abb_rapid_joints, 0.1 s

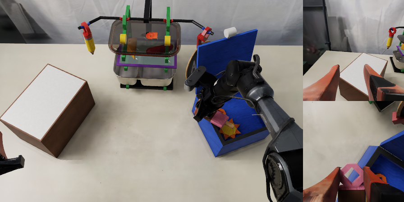R joints 10 105 -80 17 62 -49, 367 -175 141, 10 25 -96, 79 -61 -7, 38. L joints 6 18 -28 17 27 -16, 192 330 322, 97 19 -17, 19 -98 -3, 39. Camera -20 -20 849, 50 0 -86, 1 -100 0
T_ROB_R: MoveAbsJ [10.0,105.5,-79.8,17.0,62.1,-48.8], vmax, fine, tool0;
T_ROB_R: g_MoveTo 37.6;
T_ROB_L: MoveAbsJ [6.5,18.0,-28.3,16.9,26.9,-16.5], vmax, fine, tool0;
T_ROB_L: g_MoveTo 38.7;

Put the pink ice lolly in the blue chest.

T_ROB_R: MoveAbsJ [5.0,104.7,-80.8,18.0,60.7,-50.4], vmax, fine, tool0;
T_ROB_R: g_MoveTo 25.7;
T_ROB_L: g_MoveTo 39.6;
